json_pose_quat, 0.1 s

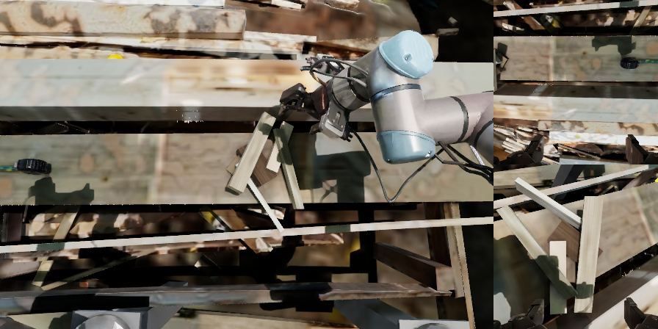R 532 -57 850, 0 43 -90, 35 84 40, 88. L 371 446 1173, 48 -1 -88, -2 100 -2, 88. Camera 261 47 1548, 23 2 -97, 2 -100 -1
{"right": {"position": [0.532, -0.057, 0.850], "rotation": [0.042, -0.175, -0.959, -0.218], "gripper": 0.088}, "left": {"position": [0.371, 0.446, 1.173], "rotation": [0.247, -0.011, 0.969, -0.009], "gripper": 0.088}}

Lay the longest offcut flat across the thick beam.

{"right": {"position": [0.498, 0.013, 0.786], "rotation": [0.093, -0.199, -0.954, -0.206]}}
